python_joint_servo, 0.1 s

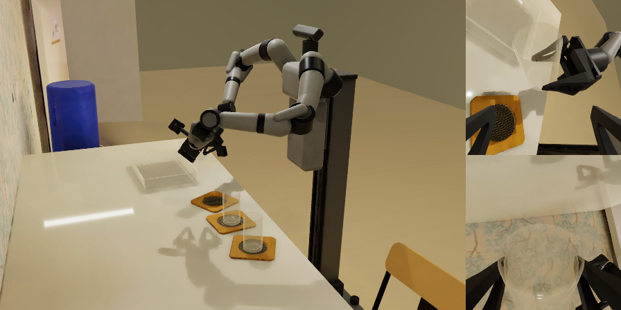R joints -51 67 -86 -123 -109 8 -18, 409 -75 195, 71 49 -50, -46 86 20, 62. L joints -43 40 -34 -93 48 58 -70, 455 41 268, -24 -87 -42, -70 -15 70, 87. Camera 931 1690 852, -33 -88 -34, -94 35 0
right.servo_j([-0.897, 1.168, -1.506, -2.147, -1.910, 0.144, -0.322])
right.gripper.move(0.062)
left.servo_j([-0.754, 0.706, -0.600, -1.622, 0.843, 1.007, -1.228])
left.gripper.move(0.087)

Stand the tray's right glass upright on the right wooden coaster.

right.servo_j([-0.889, 1.151, -1.508, -2.150, -1.930, 0.160, -0.324])
right.gripper.move(0.050)
left.gripper.move(0.088)
